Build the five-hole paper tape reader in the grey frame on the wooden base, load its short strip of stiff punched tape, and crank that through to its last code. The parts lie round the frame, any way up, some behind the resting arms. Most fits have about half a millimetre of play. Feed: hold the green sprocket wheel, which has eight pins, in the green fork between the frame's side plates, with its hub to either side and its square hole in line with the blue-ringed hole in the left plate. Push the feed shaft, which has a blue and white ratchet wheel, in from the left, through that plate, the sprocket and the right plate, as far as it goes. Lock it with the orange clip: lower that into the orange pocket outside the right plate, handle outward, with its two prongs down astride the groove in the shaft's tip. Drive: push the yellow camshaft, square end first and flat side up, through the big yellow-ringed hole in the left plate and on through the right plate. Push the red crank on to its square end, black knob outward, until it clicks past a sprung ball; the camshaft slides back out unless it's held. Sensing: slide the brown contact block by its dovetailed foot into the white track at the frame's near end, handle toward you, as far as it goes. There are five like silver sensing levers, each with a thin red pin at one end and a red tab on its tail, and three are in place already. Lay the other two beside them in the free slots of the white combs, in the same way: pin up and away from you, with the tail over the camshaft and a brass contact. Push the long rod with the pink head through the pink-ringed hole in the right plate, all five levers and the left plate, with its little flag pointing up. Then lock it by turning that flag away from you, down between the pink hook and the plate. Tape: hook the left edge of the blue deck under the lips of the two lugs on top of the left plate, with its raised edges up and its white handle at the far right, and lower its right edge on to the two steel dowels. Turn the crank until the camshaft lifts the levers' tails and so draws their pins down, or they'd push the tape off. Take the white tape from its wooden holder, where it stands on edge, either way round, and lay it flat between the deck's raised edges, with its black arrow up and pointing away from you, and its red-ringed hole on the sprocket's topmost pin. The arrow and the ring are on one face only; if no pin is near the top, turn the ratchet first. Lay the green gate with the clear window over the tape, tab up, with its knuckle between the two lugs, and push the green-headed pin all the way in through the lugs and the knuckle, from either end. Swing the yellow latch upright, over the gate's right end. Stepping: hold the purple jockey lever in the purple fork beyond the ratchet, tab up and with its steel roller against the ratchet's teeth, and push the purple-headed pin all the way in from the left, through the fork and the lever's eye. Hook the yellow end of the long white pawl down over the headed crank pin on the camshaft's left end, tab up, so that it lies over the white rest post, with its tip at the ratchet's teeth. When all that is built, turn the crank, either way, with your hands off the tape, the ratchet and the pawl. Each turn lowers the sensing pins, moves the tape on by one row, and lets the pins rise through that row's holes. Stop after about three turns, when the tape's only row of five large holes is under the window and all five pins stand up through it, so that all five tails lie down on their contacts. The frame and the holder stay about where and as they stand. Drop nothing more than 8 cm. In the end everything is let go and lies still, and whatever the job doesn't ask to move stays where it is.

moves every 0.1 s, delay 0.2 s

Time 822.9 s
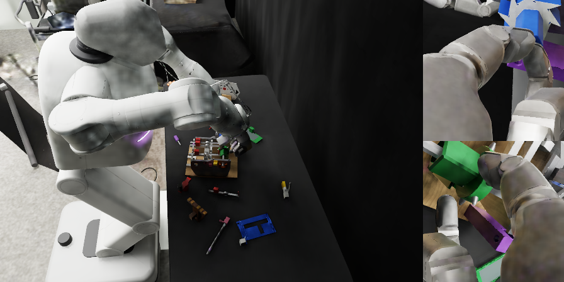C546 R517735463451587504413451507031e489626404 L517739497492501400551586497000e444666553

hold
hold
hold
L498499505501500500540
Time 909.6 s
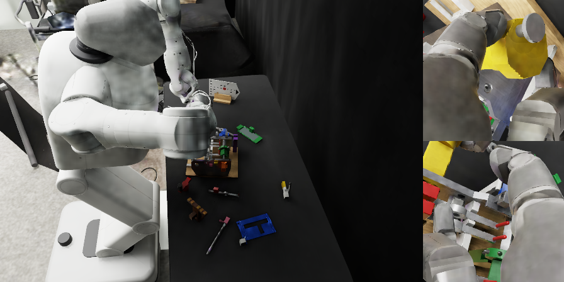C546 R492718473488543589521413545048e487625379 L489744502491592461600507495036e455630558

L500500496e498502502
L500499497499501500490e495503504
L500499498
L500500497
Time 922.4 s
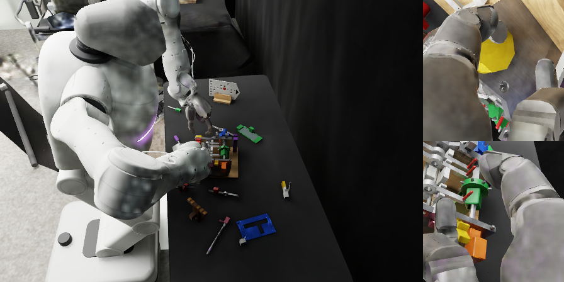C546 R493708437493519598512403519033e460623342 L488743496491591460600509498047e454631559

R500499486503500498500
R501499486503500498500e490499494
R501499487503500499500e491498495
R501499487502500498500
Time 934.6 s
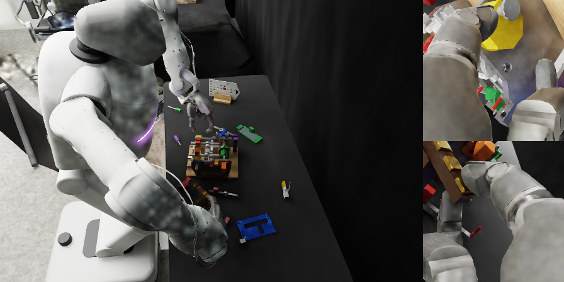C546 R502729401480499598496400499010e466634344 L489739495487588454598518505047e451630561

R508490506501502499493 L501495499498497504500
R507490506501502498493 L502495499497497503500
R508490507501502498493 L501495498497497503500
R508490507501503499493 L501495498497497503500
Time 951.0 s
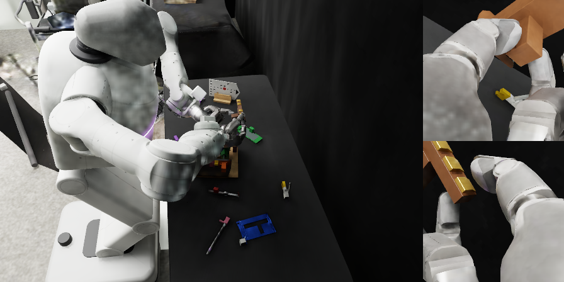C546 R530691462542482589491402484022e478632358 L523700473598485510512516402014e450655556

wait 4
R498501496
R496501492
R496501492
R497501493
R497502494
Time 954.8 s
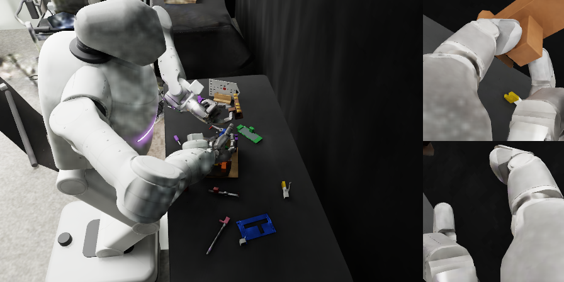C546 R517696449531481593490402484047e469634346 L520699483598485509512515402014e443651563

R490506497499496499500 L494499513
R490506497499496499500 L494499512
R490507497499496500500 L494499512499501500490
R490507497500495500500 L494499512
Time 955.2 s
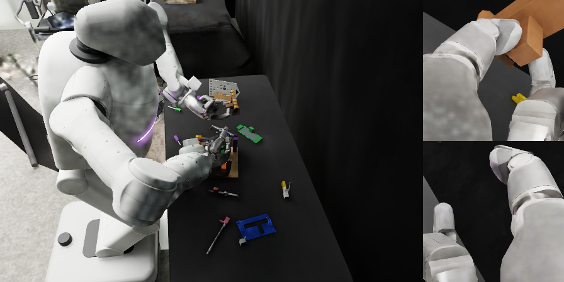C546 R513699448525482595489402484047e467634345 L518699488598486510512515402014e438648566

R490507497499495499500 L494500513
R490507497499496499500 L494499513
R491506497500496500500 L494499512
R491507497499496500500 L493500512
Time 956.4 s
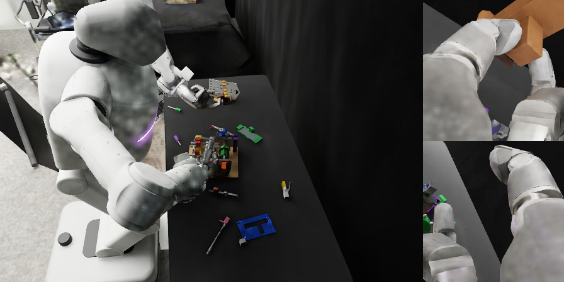C546 R500709444504486599491401486047e466636344 L509699504599486508510512401014e425641573

R491509498498496500500 L492502511
R491509498498496500500 L491502510499501500490
R491509498499496500500 L491501510
R492509498499496500500 L491502511
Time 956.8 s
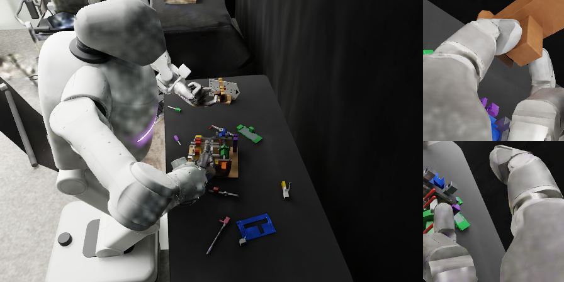C546 R496712443497488599491401488047e466636344 L505700509599487508509511401014e421639574

R492509497498495500500 L491502510
R491509497498495500500 L491502510500501500490
R491508498499496500500 L492502510
R491509498499496500500 L491503509499501501490
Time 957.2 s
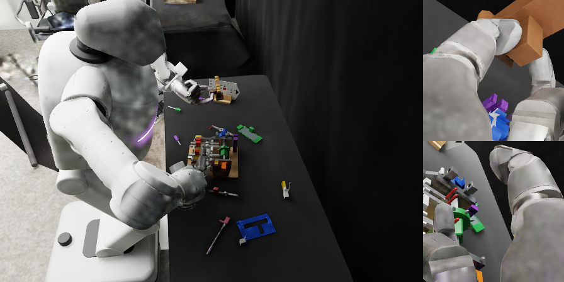C546 R493716442490490599492401489047e467637345 L502701513599487507509510401014e417636575

R492509498498496500500 L489504507
R492509498498495501500 L489505507499501500490
R492510497498495501500 L489504507
R492510497498496500500 L489504507499501500490
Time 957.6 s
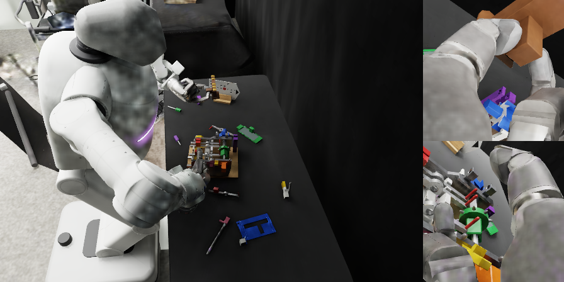C546 R489720441483492598493401491047e469637346 L498703517599488506507509401014e413635576

R491509498499496500500 L489505507
R491509498499495500500 L489505507499501501490
R493509498498496500500 L490504506
R493509498498496501500 L490506504
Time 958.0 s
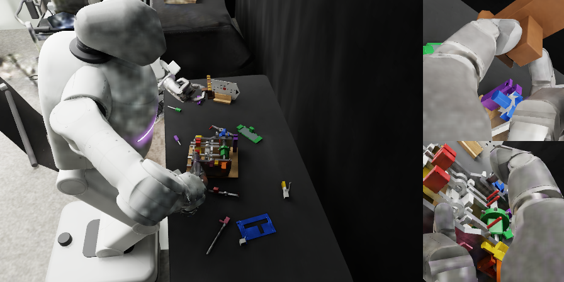C546 R485724440477495597494400493047e470638348 L493705520599489505506507400014e411634576

R492510498498496501500 L489507502501501501490
R491511498498496500500 L489507501
R492511498499495500500 L489508500
R492511498499495501500 L488508500500501501490
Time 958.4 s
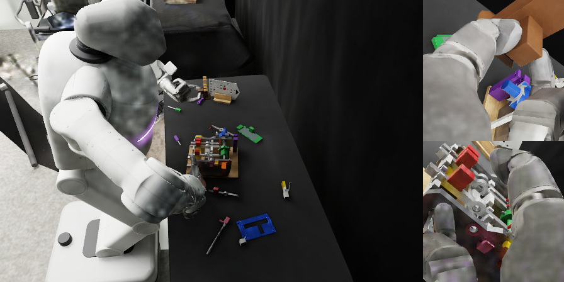C546 R482728439471498596495400496047e472639350 L488708521599491505505508400014e410633576

R492511498498496501500 L488507500
R492511498498496501500 L489508501501500501490
R493509498498496500500 L490507501
R496505499e499504499 L491507497500501501490
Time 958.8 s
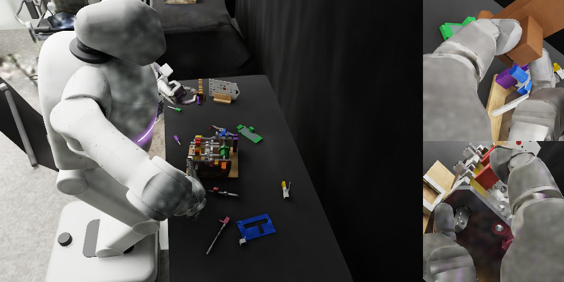C546 R479732438465499594496400497047e474641351 L484711522600492504505508400014e410634576

Re498503497 L492508493
L492508493
L491508493499501501490
L491508492
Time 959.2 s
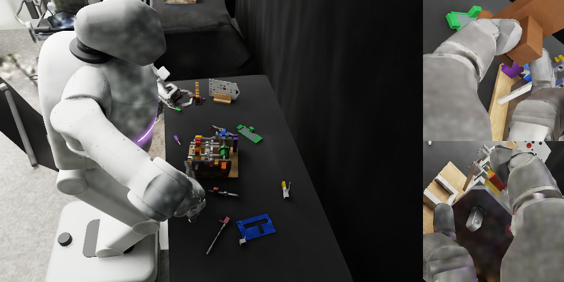C546 R478734438462500593496400499047e474642352 L480715520600493504505508400014e411636576

L491508493499502500490
L491508492
L492508493
L492508492499501501490e498509499
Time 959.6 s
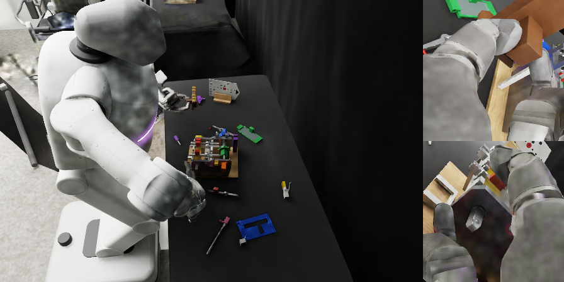C546 R478734438462500593496400499047e474642352 L476718517600494502503507400014e412639575

L493508490e497510498
L492510490499501501490
L493508490
L493507490499502500490
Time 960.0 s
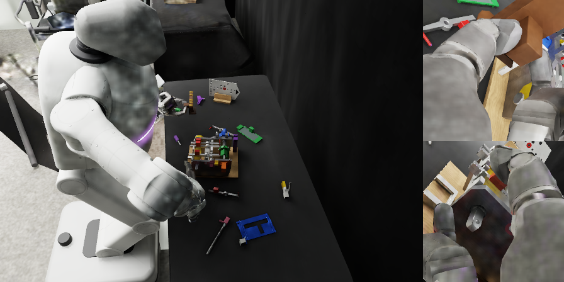C546 R478734438462500593496400499047e474642352 L473722514600496502502506400014e413643575

L493508490
L494508489499501500490
L494508490498502500490
L494507490
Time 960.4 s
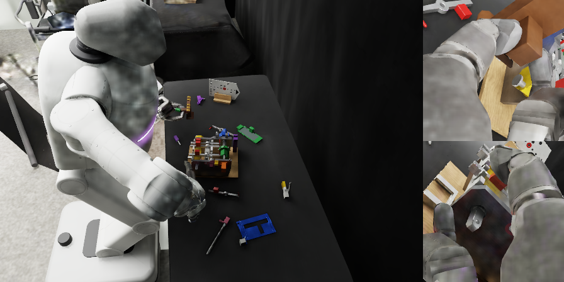C546 R478734438462500593496400499047e474642352 L471726510600496500500504400014e414647573

L495507488
L496507488499501500490e497511497
L496506488e496511497
L493508488499501501490
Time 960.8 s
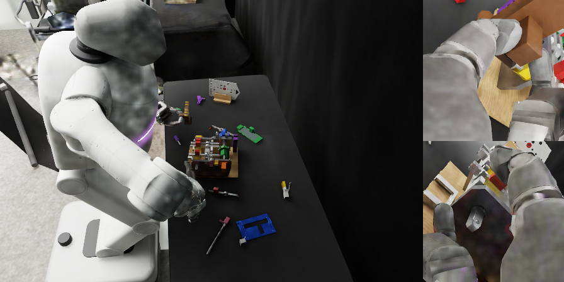C546 R478734438462500593496400499047e474642352 L469729506600496499499503400014e416651572

L495507488
L496507488498501500490
L496506488
L496506489
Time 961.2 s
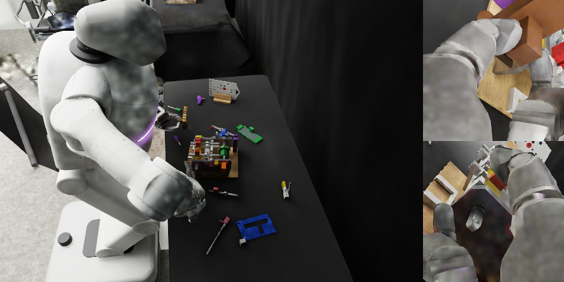C546 R478734438462500593496400499047e474642352 L467732500600497497497501400014e416656570

L496507489500501501490
L496507488e495510496
L496507488e494511495
L494508488499501501490
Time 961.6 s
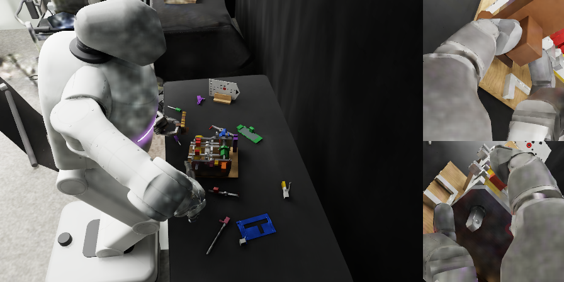C546 R478734438462500593496400499047e474642352 L466735496600497497497500400014e416661568

L496506488
L497506488500502500490
L497506488
L497506487
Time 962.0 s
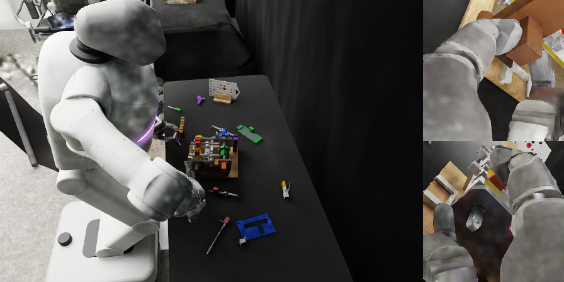C546 R478734438462500593496400499047e474642352 L464738491600499496496500400014e416665566

L497506487
L498506487e495510494
L498506487499501500490e494510494
L496507487
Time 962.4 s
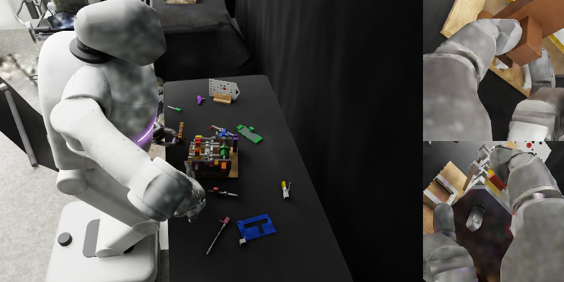C546 R478734438462500593496400499048e474642352 L463741486600498495495500400014e417669563

L497506487
L498505487500501500490
L498505488
L499503493
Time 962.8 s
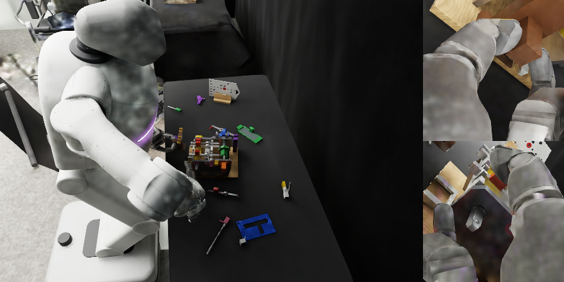C546 R478734438462500593496400499048e474642352 L462744480600499494494499400014e416673560

L500503494
L500505492
L500505491
L500504493500501500490e494505496
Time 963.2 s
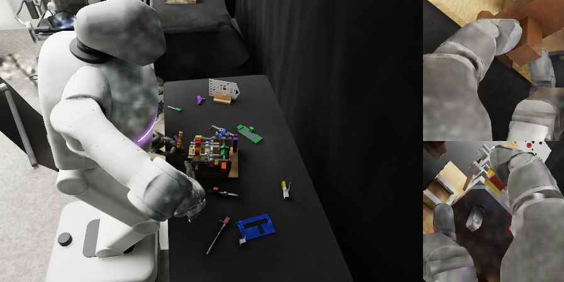C546 R478734438462500593496400499048e474642352 L462747477600499494494499400014e416676558

L500503494e494504497
L499504494
L500503494
L500503495
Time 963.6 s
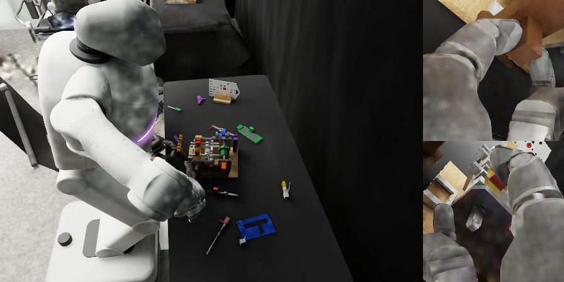C546 R478734438462500593496400499048e474642352 L462748475600500493493499400014e415678555

L500503495
L501502496
L501502497
L500502497
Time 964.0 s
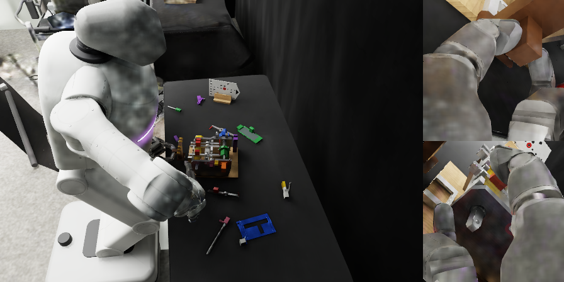C546 R478734438462500593496400499048e474642352 L462750473600500493493499400014e415680554

L500501496499500501490e494502498
L500502497e493502498
L498502497
L500501496
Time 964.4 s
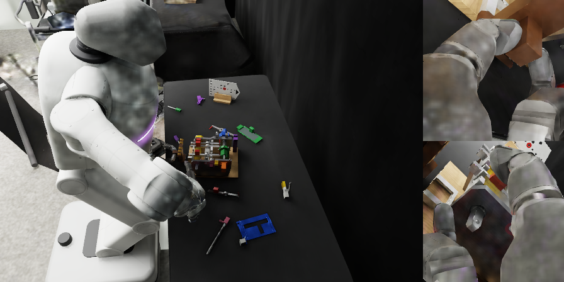C546 R478734438462500593496400499048e474642352 L462751472600501493493499400014e414681553

L500501496
L500502497
L500502497
L500501496
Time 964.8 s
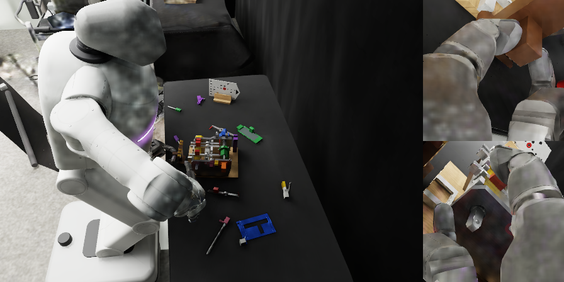C546 R478734438462500593496400499048e474642352 L462752471600501493493499400014e414682552

L500501497
hold
hold
hold
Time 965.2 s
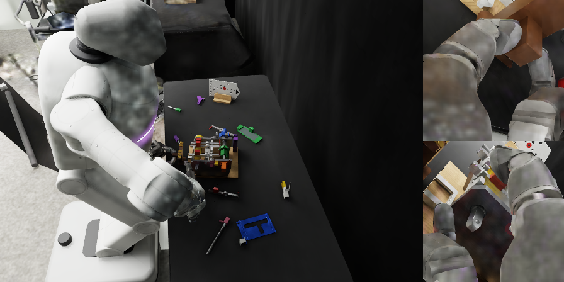C546 R478734438462500593496400499048e474642352 L462752470600500493493499400014e414683551

hold
L501500499
L502501498500501499490
L503501498
L503501498
L503501498500501499490
L502500499
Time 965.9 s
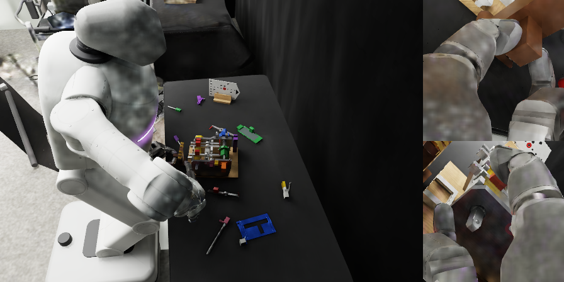C546 R478734438462500593496400499048e474642352 L463753469600500492492499400014e414683550

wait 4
L501500500
L502500500
L503500500
L503500500
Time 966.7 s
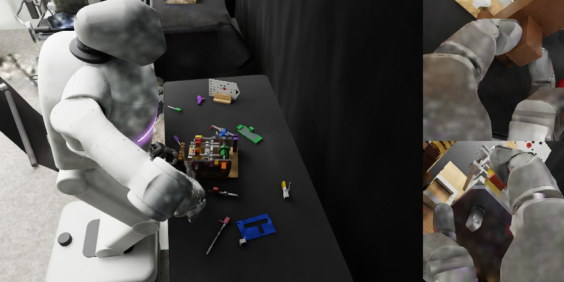C546 R478734438462500593496400499048e474642352 L464753469600499492492499400014e415683550

L502500500
L502501500
L503501500
L503500500
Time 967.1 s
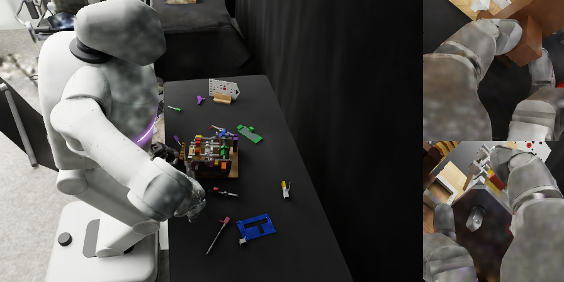C546 R478734438462500593496400499048e474642352 L465753469600499491491499400014e415683550

L503500500e495501500
L503500500e494501500
L501500500
L502500500501499501490
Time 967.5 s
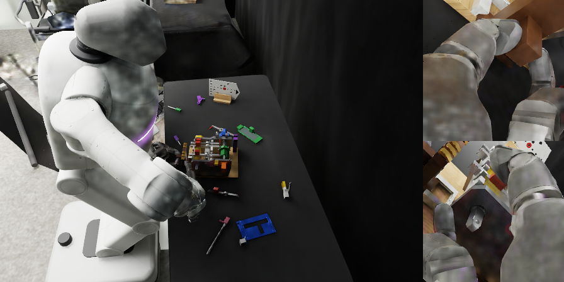C546 R478734438462500593496400499048e474642352 L466753469600499492492499400014e415683550

L502500500
L502500500
L503501500
L503501501
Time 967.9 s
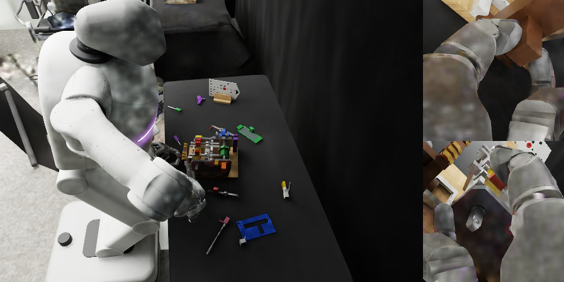C546 R478734438462500593496400499048e474642352 L467753469600500492492499400014e414684550

L503500500
L503500500
L504500501
L503501501
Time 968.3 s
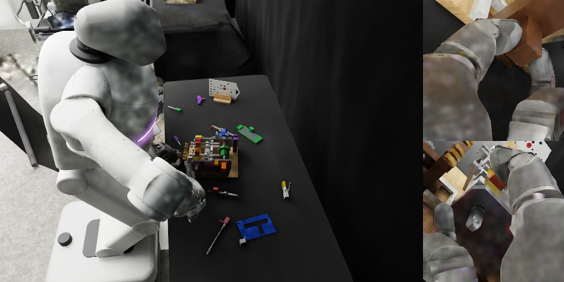C546 R478734438462500593496400499048e474642352 L468753468600500492492500400014e415684550

L503501500
L504500500e495501499
L504500501e495501499
hold
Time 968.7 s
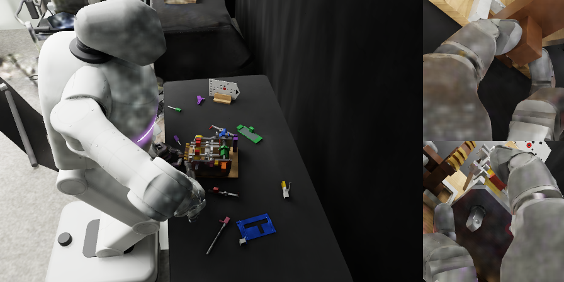C546 R478734438462500593496400499048e474642352 L470753468600500492492499400014e415684549

L502501500
L503501500
L504500500
L503500500
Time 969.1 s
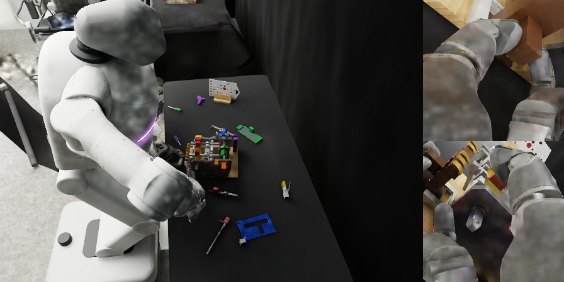C546 R478734438462500593496400499048e474642352 L471753468600500492492499400014e414684549

L503501501
L503501501
L504500500
L504500500499500500490
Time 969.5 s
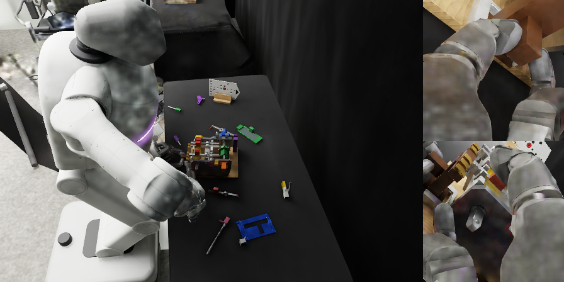C546 R478734438462500593496400499048e474642352 L472753468600500492492500400014e415684549

L505501500
L504500500
L502500501e495501500
L500500500
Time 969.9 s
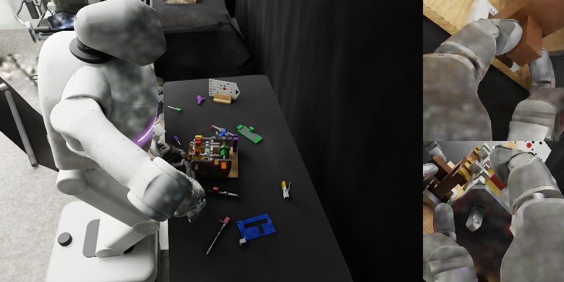C546 R478734438462500593496400499048e474642352 L473753468600499492492499400014e415684549

L500500500
hold
hold
L500500500500500500515
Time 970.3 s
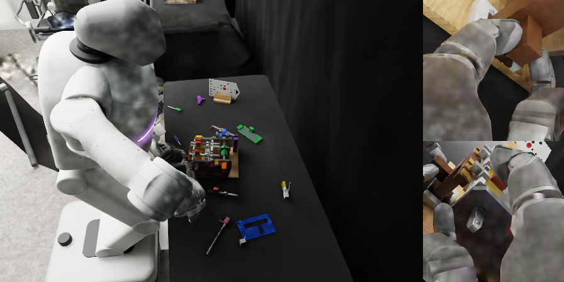C546 R478734438462500593496400499048e474642352 L473753468600500492492499400014e414684549

L500500500500500500515
L500500500500500500510
hold
hold
hold
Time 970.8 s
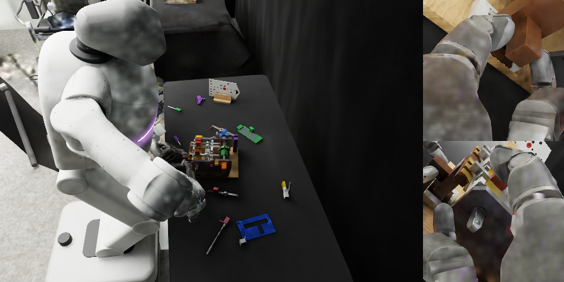C546 R478734438462500593496400499048e474642352 L473753468600500492492499400023e414684549

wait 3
L499498500
L498496500
L496492501
L495488501
L493484502
L492480502
